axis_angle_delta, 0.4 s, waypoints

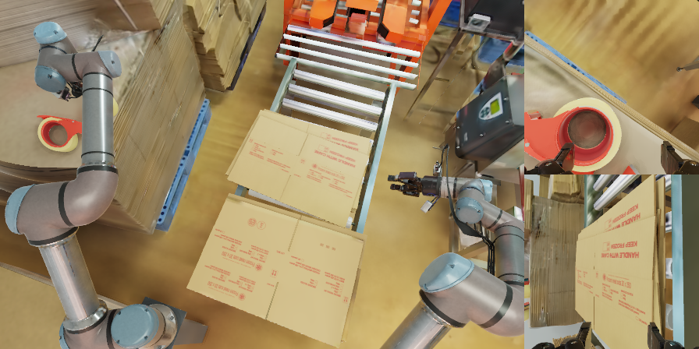R 760 -259 951, 3 88 -46, -2 -46 -89, 61. L 627 862 1151, 0 1 -100, -75 -66 0, 88. Camera 83 41 2126, 42 14 -90, 32 -95 0

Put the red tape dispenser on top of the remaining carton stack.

right position: 0.0 0.0 0.1; rotation: -0.61 0.22 0.76 0.2; gripper: 6.0
left position: 0.2 0.1 -6.6; rotation: -0.31 -0.47 -0.83 0.2; gripper: 8.8
